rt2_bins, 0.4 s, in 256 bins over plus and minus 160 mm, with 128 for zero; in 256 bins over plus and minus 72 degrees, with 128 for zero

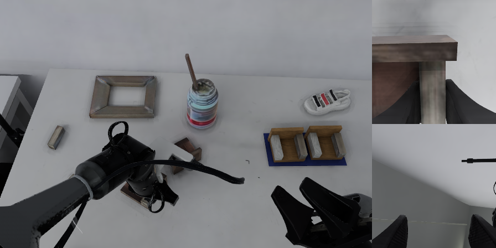R 166 -93 359, 52 73 44, 13 44 -89, 46. L 275 130 68, 12 -6 -99, -48 -88 0, 16. Camera -5 38 762, 56 3 -83, 6 -100 0

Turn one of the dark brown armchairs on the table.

0 128 128 128 128 128 128 124 136 135 128 129 127 187 255
